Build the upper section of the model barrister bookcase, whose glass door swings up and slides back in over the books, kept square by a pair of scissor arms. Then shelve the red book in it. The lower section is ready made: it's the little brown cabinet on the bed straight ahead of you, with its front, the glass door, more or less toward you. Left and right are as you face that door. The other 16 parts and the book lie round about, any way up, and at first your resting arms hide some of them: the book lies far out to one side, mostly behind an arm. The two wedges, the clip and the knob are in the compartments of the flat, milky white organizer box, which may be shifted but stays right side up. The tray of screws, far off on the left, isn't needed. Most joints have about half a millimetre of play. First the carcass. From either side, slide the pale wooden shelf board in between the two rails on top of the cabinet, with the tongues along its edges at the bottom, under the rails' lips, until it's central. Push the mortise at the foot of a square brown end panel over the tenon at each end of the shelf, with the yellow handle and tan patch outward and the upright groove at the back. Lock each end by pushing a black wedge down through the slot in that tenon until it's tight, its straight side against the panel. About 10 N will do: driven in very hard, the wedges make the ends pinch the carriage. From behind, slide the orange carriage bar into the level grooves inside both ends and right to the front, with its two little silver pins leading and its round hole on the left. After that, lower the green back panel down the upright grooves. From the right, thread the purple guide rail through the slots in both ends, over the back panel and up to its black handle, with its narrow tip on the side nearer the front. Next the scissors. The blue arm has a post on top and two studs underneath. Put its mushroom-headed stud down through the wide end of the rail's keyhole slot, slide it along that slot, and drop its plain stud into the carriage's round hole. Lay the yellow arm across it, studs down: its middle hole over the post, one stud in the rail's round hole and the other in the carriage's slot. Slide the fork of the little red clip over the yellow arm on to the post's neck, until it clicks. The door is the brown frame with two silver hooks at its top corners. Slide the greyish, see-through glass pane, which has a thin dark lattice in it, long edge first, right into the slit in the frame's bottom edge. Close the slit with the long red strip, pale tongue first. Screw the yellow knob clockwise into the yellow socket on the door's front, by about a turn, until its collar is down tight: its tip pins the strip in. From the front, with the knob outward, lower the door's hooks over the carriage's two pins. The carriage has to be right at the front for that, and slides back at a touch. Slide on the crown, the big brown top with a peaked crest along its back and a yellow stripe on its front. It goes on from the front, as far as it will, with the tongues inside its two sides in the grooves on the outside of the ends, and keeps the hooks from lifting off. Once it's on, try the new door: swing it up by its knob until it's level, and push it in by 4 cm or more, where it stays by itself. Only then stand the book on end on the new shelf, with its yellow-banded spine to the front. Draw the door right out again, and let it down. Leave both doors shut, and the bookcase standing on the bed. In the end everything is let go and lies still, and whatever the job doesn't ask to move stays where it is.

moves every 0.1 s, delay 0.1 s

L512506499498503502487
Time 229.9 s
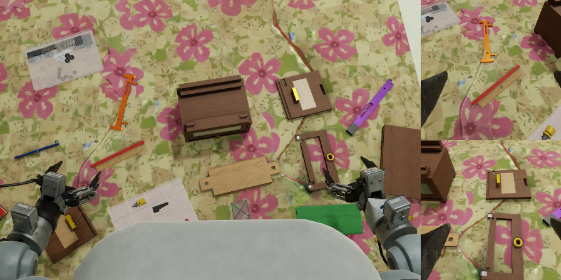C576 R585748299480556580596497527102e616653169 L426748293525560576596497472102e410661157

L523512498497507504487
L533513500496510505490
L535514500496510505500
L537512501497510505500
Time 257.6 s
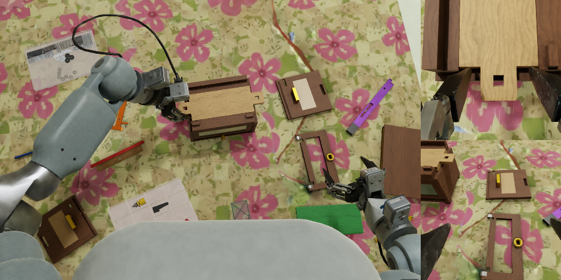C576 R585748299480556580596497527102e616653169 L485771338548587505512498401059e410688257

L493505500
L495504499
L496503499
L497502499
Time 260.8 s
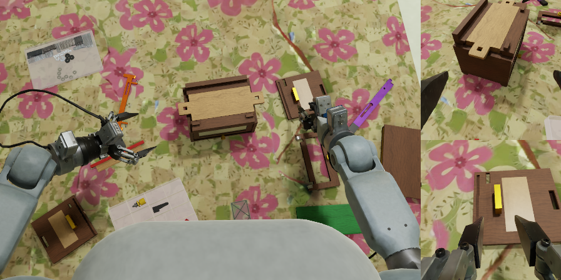C576 R572785351485570570597496524035e602695219 L463750315577549541547500412100e389678204

R498516516 L477484483502495487500e503494474
R499506505 L476482480502495485500e505495474
L480488486502495489500
L481489485501496490500
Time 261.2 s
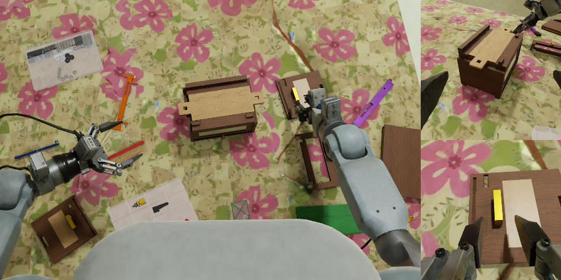C576 R571790356486571569597497524035e598697226 L455742308582532548552495415100e390675195

L482484485502497488500
Re505497502 L481488486501497489500
Re505497502 L489495493500498494500
R502500500 L491495494501498495500
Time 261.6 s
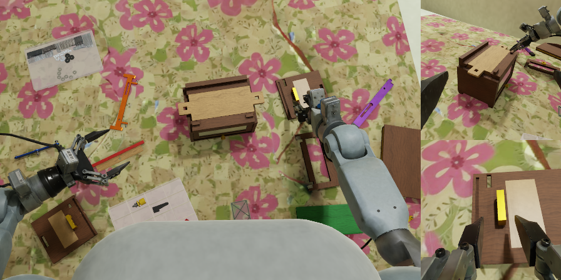C576 R570790356485571569597497524035e599697227 L450737302584519551554488416100e391674190

R502500501 L491491494502499493500
R502500501 L490494493501499494500
R502500501 L491495495501499496500
R502500500 L494495496501499496500
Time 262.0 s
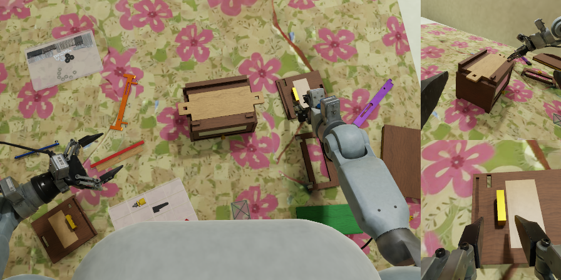C576 R570790356485571569597497525035e599696227 L447734299585511552553486417100e392674188

R502500500 L495496497500499497500
L495496497500499497500
L494495497501499497500
L494496497501499497500
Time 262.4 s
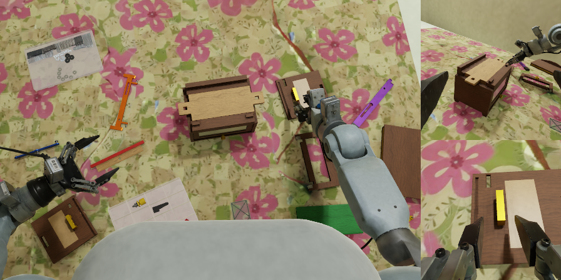C576 R571790356485571569597497524035e599696227 L445732298585507553553484417100e393674188

L496498498
L498499499
hold
hold
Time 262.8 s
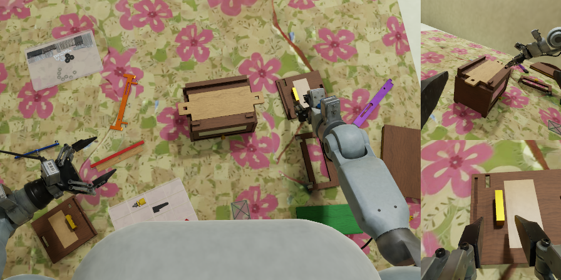C576 R571790356485571569597497524035e599696227 L444732297584505553553483417100e393674187

L500498501
L500498501
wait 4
R499506506
R499511510
R498511509
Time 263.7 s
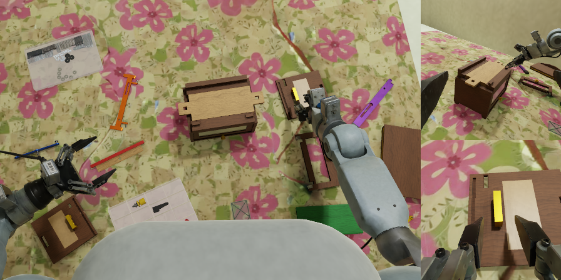C576 R571791357486571569597496524035e599697228 L444731297584505554554483417100e393674187

R497510507
R496509507
R496508506
R497507505
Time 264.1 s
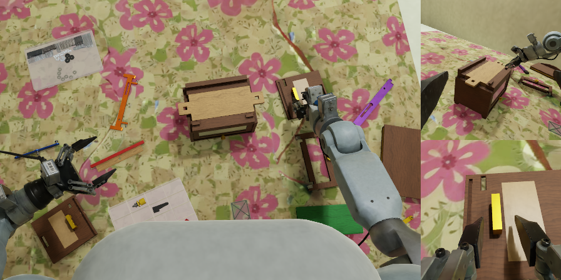C576 R571795360486571569597496524035e596698232 L444731297584505554554483417100e393674187

R497506504
R496505504
R496505505
R496505504
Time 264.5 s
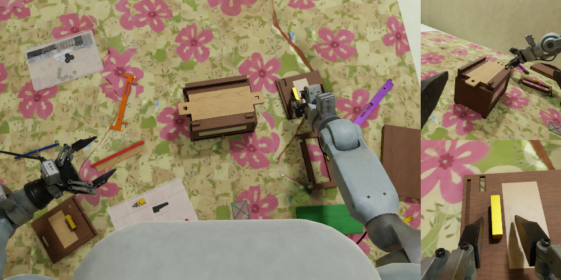C576 R570797362486571569597496524035e595698235 L444731297584505554554483417100e393674187

R497503502
R497502501
R497501501
R497500500
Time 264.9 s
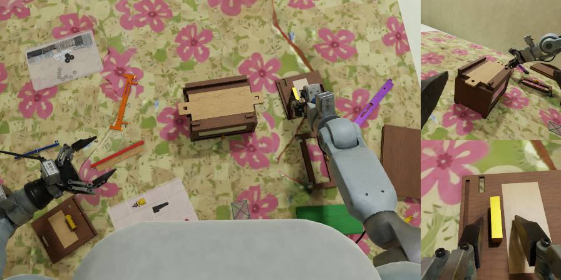C576 R570798363486571569597496524035e594698236 L444731297584505554554483417100e393674187

R497500500
R497500500
R497500500
R497500500
R497500500
R498500500
R498500501
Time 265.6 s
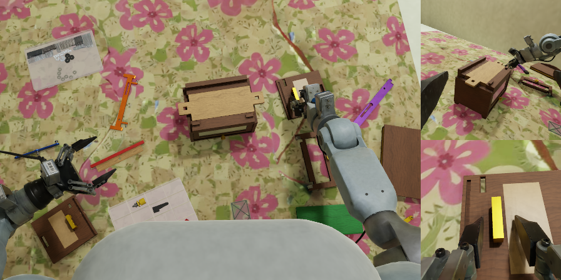C576 R570798363486571569597496524035e594698236 L444731297584505554554483417100e393674187

hold
hold
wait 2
R500501499499501499466
R500501499500501499466
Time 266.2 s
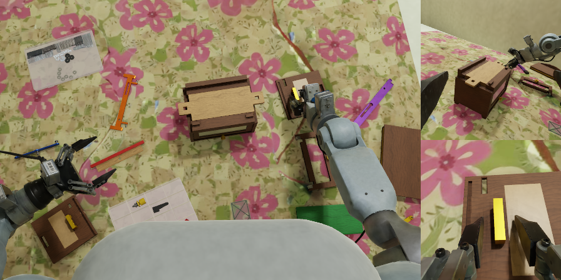C576 R570798363486571569597497524029e594698236 L444731297584505554554483417100e393674187

R500498501501500500477
R501499501500500500491
R501499501500500500491
R501499501500500500491
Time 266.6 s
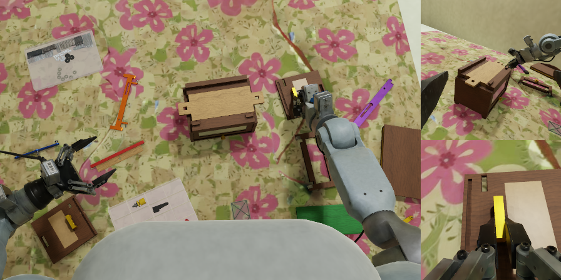C576 R569798363486572568597496524010e594698236 L444731297584505554554483417100e393674187

R501488501
R501477501
R501471503502502505491
R500471503503503510491
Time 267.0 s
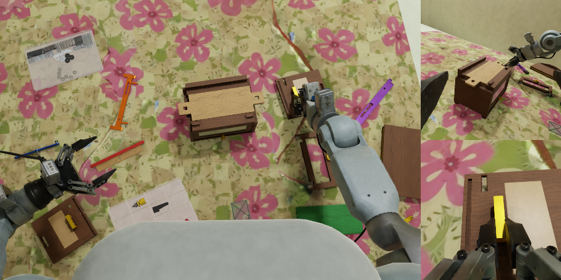C576 R569793362485572568597498524010e596698234 L444731297584505554554483417100e393674187

R498472499503503514491
R496471498503504517491
R495470497502504518491
R494470497501503518491
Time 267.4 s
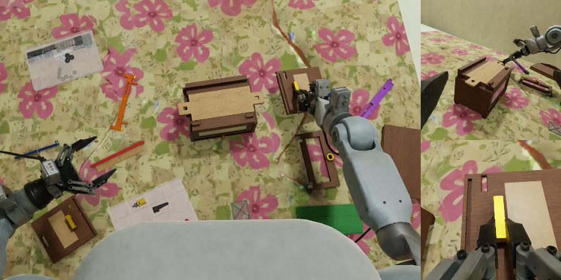C576 R567783362473566570596519519010e598697229 L444731297584505554554483417100e393674187

R493470497501503518491
R493470497501503518491
R492471496500502519491
R491472496499502519491e508496494
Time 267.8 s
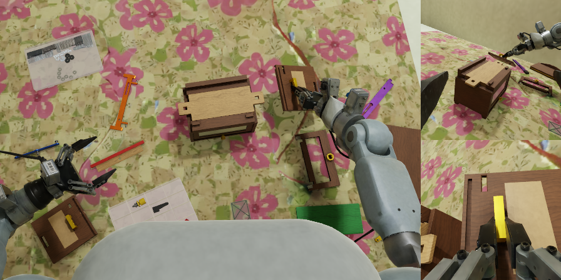C576 R562772360458557571588545515010e599696225 L444731297584505554554483417100e393674187

R491473496499502518491e509495495
R489474494499500517491
R486475494498500518491
R488474495497500518491
